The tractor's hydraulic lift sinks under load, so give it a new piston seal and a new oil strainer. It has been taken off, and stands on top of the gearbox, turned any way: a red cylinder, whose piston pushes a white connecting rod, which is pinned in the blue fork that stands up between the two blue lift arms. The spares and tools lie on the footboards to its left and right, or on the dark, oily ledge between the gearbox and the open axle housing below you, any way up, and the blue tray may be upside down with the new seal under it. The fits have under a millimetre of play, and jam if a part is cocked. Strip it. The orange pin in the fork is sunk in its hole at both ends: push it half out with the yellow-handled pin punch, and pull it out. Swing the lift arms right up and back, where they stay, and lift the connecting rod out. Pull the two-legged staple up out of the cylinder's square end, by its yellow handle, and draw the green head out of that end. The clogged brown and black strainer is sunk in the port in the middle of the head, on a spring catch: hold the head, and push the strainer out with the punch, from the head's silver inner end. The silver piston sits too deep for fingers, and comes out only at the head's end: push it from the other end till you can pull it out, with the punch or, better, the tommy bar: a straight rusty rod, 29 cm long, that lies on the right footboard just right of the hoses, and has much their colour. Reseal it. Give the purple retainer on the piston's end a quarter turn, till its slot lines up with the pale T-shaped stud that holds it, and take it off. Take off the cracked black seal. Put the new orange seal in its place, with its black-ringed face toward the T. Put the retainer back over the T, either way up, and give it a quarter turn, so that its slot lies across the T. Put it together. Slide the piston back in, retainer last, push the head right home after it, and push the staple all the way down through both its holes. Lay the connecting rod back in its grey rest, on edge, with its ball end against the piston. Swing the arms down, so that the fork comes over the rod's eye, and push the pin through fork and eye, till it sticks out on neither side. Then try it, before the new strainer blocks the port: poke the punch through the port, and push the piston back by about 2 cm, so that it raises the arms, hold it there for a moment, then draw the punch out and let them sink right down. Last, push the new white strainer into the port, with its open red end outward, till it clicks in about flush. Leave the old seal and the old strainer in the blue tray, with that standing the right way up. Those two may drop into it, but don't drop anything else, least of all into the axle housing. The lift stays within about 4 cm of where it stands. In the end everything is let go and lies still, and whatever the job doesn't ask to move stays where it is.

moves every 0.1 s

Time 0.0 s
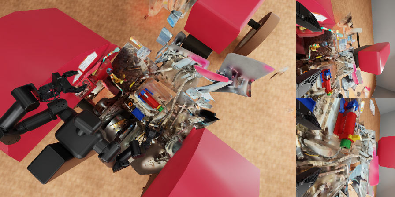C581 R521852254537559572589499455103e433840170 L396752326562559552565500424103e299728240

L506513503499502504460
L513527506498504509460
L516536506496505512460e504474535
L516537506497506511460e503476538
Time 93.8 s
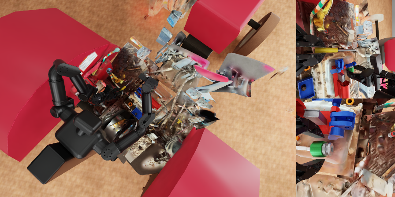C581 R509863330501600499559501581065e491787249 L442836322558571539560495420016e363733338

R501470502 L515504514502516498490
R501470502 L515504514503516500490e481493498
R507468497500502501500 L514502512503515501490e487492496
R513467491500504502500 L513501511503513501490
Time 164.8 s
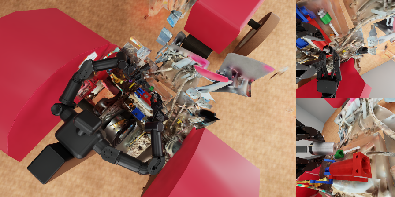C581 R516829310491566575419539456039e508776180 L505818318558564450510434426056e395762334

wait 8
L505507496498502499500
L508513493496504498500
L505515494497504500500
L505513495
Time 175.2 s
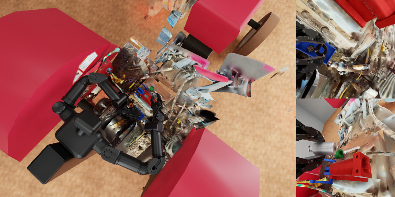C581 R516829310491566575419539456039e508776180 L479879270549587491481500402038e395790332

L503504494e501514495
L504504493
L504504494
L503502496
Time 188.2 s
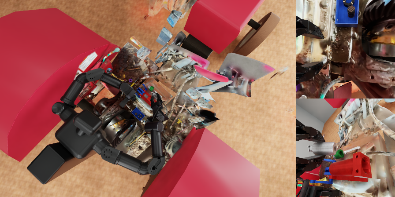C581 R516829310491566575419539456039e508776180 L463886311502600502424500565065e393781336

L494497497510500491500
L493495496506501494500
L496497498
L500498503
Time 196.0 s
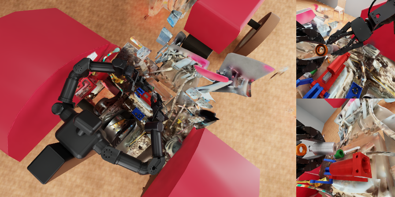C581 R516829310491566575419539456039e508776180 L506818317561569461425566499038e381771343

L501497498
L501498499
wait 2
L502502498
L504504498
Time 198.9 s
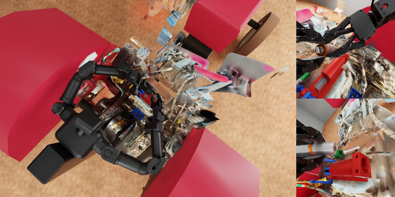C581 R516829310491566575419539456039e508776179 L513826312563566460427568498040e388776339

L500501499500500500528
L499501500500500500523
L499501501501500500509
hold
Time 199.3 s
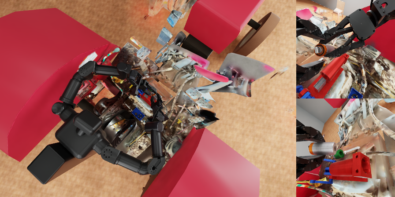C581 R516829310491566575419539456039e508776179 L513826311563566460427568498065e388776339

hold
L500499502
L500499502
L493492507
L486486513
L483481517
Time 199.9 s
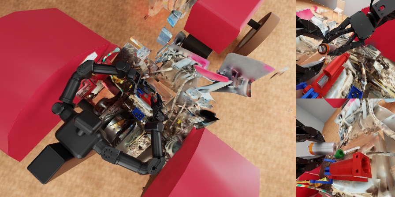C581 R516829310491566575419539456039e508776179 L509823314563567460427568498065e385774341

L483479516
L491483515496494504487
L498487516492488508487
L499491513492487509490
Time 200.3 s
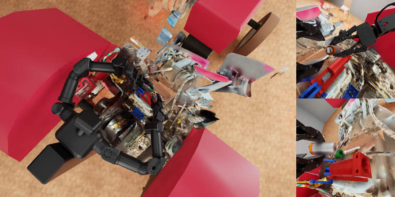C581 R516829310491566575419539456039e508776179 L506819320562568462423563488056e381771343

L498493512492487509500
L497495512492486509500e497485501
L496497513493486508500e497484500
L494500515495486509500
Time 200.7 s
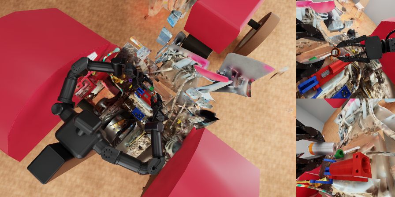C581 R516829310491566575419539456039e508776179 L505818326560573467421548462053e380767343

L494501515495485509500
L493503514494485509500
L493504514494485508500
L493505515495485508500
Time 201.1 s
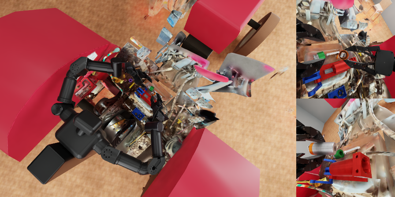C581 R516829310491566575419539456039e508776179 L502821333556578474427533440053e380764343

L492506514496485508500
L491508515496484508500
L490509515496484507500
L489511516496484507500
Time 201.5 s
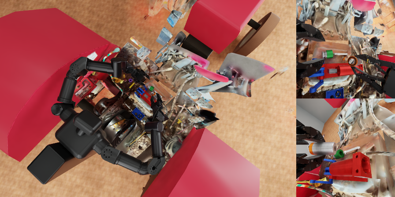C581 R516829310491566575419539456039e508776179 L497826339552584482440521423053e381762342

L488513516496484508500e504494497
L487515517496483508500e505495497
L485516519498483508500
L483518518497483507500
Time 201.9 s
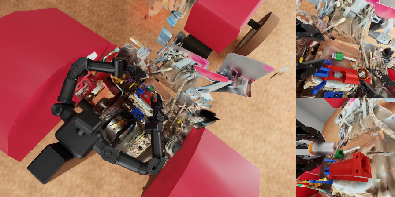C581 R516829310491566575419539456039e508776179 L491833347545589490459511409053e383762341

L483520515496483507500
L480523515496483508500
L480524514497484508500
L479525513497484508500
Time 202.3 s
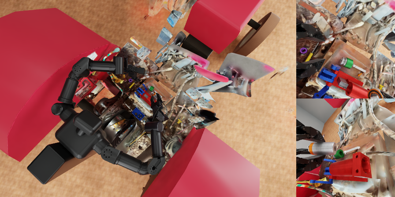C581 R516829310491566575419539456039e508776179 L482842354536593497482504402053e384765341

L478526511496484508500
L486518506497490505500
L486519505497491505500e503502499
L482523506497488506500e504502498
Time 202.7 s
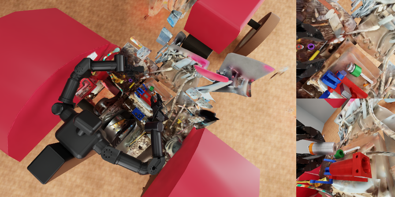C581 R516829310491566575419539456039e508776179 L475851356528596498499499400053e386769340

L483519511499490506500
L483520507499491506500
L480526505498489508500
L481527503497489507500
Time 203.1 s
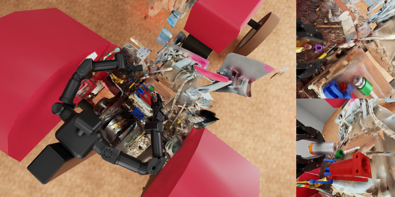C581 R516829310491566575419539456039e508776179 L467860360518598501514498401053e388772339

L484527501498490506500
L482530500498490507500e510507494
L482530499497491508500e512506492
L487517507501495506500
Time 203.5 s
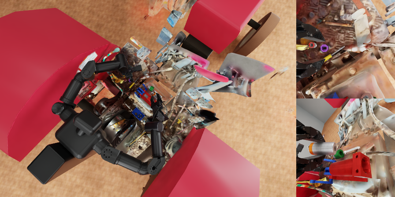C581 R516829310491566575419539456039e508776179 L461870360510600500526498404053e391775337

L492514501500496503500
L491517498499496503500
L491518497499496503500
L493514497499497503500
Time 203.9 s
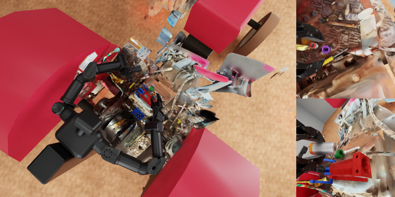C581 R516829310491566575419539456039e508776179 L457877360505600501532499405053e393779336

L495511497499498503500e507501495
L496509499e506499496
L497506502501499502500
L497505501
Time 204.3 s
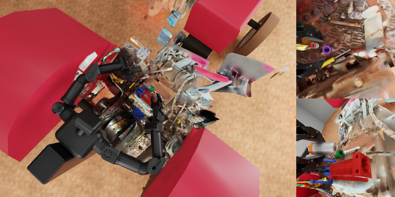C581 R516829310491566575419539456039e508776179 L456880360502600501533500406053e395780334

L497506498499498501500
L496507499
L497505500500498501500
L499503500
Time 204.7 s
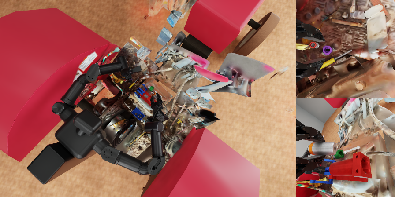C581 R516829310491566575419539456039e508776179 L455882360500600501536500407053e395781334

hold
hold
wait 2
L499509499
L499517499499501500500
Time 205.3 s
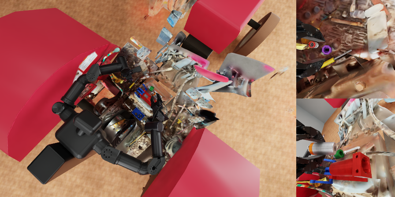C581 R516829310491566575419539456039e508776179 L455884360501600500536500407053e396782333

L498520499
L499517500
L499514500500501500500
L499508500
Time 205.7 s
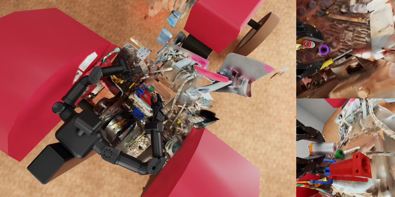C581 R516829310491566575419539456039e508776179 L455890360501600499535499406053e397785331

L499506500
L500507500
L500508500
L500508500
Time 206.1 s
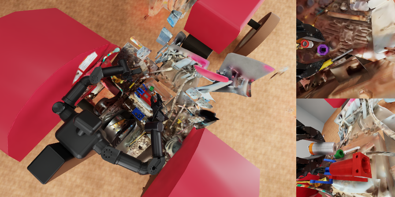C581 R516829310491566575419539456039e508776179 L454893360501600499534499406053e398787330

L500508500
L499507500501501501500
L499504501500501501470
L501501500500500500470
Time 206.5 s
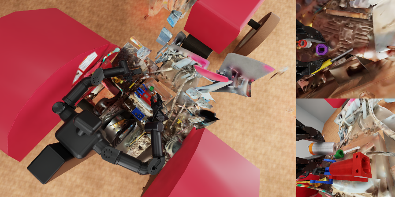C581 R516829310491566575419539456039e508776179 L454895360500600500534500406040e400788329

L500500501501500500477
L500500499500500500489
L500500499500500500489
L500500499500500500489
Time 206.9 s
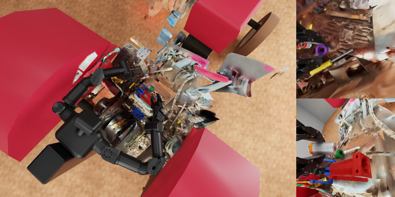C581 R516829310491566575419539456039e508776179 L454895360500600500534500406034e399788329

hold
hold
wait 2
L501486500
L500472500
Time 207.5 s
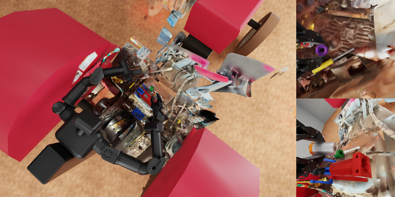C581 R516829310491566575419539456039e508776179 L454894359499600500533500406034e399787330

L509455499498501496490
L515447495496502493490
L519444492496502491490
L520445490496503490490
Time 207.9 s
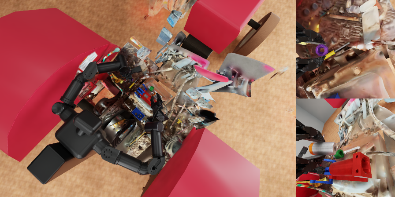C581 R516829310491566575419539456039e508776179 L458876355506600494531493405034e393777336

L522447488495503490490e487466509
L523448487495503490490e491466505
L522448490496504490490
L524449487494504489490
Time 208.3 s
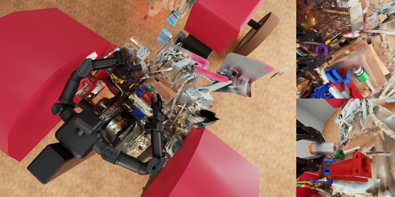C581 R516829310491566575419539456039e508776179 L468853347521596483523478405034e388765339

L526451484494504488490
L527453482494503488490
L529455479493504487490e495480499
L531455478492504487490e498481498
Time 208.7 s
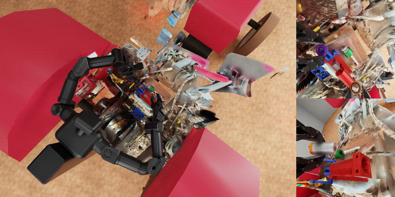C581 R516829310491566575419539456039e508776179 L480835338536588471513464408034e386759339

L529459480494504488490
L533461476493504486490
L530469476493504487490
L526478479494504490490
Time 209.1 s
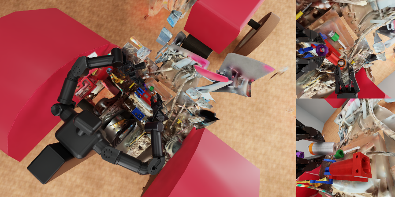C581 R516829310491566575419539456039e508776179 L492821329549577460500454411034e386757338

L522485482495503492490
L516490488497502495490
L513495490497502496490
L515498489497501495490
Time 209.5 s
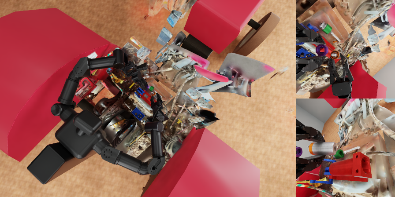C581 R516829310491566575419539456039e508776179 L498817323554571454494449414034e389758337

L513500489497501496490
L510501490498501497490
L509499493499501497490
L507500494
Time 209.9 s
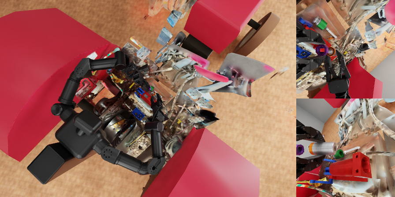C581 R516829310491566575419539456039e508776179 L502817320556567452491447416034e390760337

L507500494499501498490
L507499495498501498490
L506499497498500498490
L507500497
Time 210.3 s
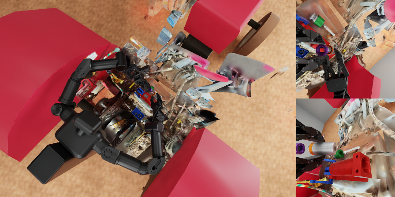C581 R516829310491566575419539456039e508776179 L504817318557565450489446417034e391761336

L504500498
L502499499
hold
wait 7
L502502499499501499490
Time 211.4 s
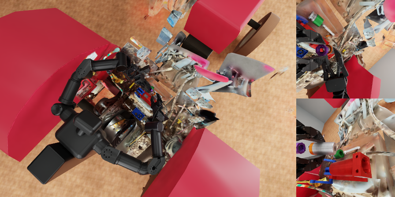C581 R516829310491566575419539456039e508776179 L505817318558564450488445417034e392761336

L503505497
L502509497499501500490
L502509497498501500490
L502509497
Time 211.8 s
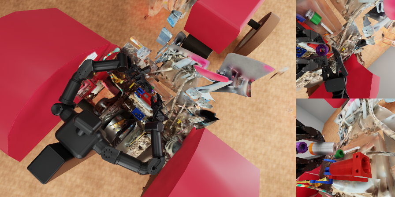C581 R516829310491566575419539456039e508776179 L507818317558562448486444418034e393763336

L501510497498501501490
L502509497
L503509497
L502507496
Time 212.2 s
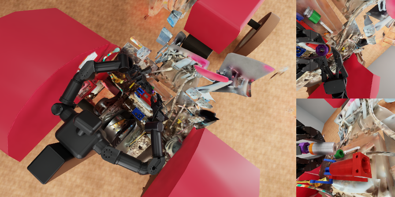C581 R516829310491566575419539456039e508776179 L508821315558561446486442419034e395764334

L502507497
L502508497
L502508496
R498498501 L500500500
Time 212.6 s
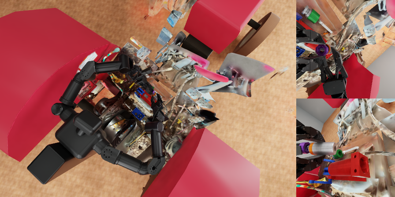C581 R516830310491566574419538456039e508776179 L509821315558561446486442420034e396765334

R498497502 L500500500
R498497502
R498498501 L499502499
R498498501 L499502499
R498498501 L501504497
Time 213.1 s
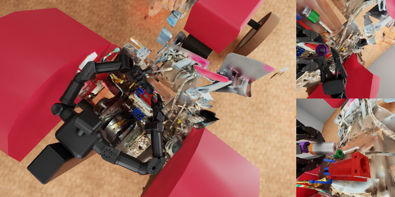C581 R516830310491566575419539456039e508776179 L509821315558561446486442419034e396765333

R498498501 L502506496
R498498502 L503507495
R497497502 L504508494
R496497503 L500500500
